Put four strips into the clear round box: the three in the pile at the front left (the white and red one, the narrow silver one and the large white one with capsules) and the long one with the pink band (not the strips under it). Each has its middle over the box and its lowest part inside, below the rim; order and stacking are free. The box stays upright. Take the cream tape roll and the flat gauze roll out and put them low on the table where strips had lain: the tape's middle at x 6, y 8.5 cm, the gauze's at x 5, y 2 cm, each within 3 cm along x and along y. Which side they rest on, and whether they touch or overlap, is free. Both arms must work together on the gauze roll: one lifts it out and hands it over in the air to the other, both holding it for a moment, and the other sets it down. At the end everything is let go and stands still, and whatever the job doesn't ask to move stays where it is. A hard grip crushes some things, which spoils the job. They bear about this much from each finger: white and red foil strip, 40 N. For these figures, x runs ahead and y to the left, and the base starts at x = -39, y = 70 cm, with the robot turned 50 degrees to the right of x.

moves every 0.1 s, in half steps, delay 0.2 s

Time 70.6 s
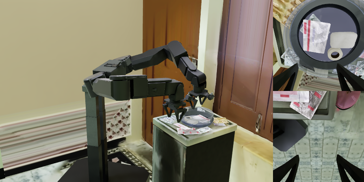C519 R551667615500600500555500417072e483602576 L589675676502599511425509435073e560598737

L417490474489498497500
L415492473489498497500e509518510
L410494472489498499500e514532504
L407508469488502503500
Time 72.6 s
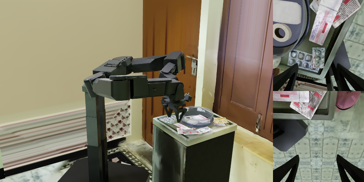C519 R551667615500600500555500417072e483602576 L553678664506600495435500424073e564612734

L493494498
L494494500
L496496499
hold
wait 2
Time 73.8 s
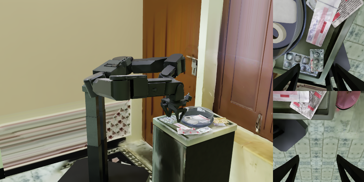C519 R551667615500600500555500417072e483602576 L552682663507600493435499424063e565617734

L497538505503500503494
L501530504
L504528505
L504528505
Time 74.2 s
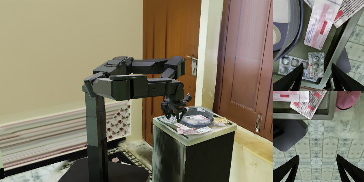C519 R551667615500600500555500417073e483602576 L552688663506600493435499424053e566620733

L506526505
L504524505
L504524505
L506524505
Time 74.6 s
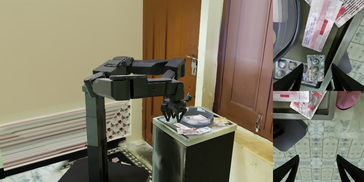C519 R551667615500600500555500417073e483602576 L552691663506600493434498425053e566623733

L506524505
L506518505
L507512504
L507510504
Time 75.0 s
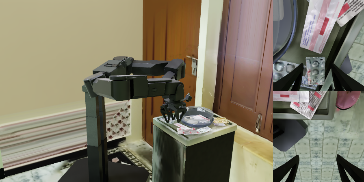C519 R551667615500600500555500417073e483602576 L551693664506600493434498425053e566625733

L507510504
L505508503
L504506501
hold
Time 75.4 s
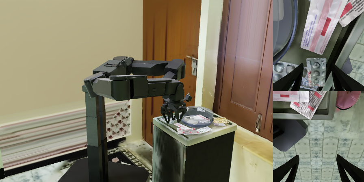C519 R551667615500600500555500417073e483602576 L552694664506600494435499424053e566625733

hold
hold
hold
L500500500500500500495
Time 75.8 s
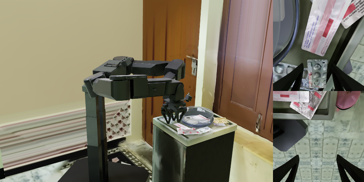C519 R551667615500600500555500417073e483602576 L552694664506600494435499424053e566625733

L500500500499500498495
L500500500500500500492
L496500501500500500492
L498500501500500500492
L496500501500502500492
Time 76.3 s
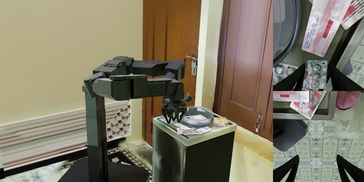C519 R551667615500600500555500417073e483602576 L553694664507600493435499424044e566626733

L498498501500500500492
L498498501500500500492
L498498501500500500492
L498498501500500500495
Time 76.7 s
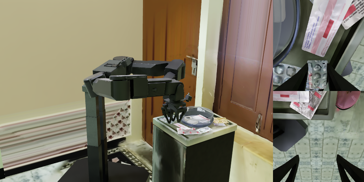C519 R551667615500600500555500417073e483602576 L553695664507600494435499424035e566626733

L498498499500502500495
L498498499500502500506
hold
hold
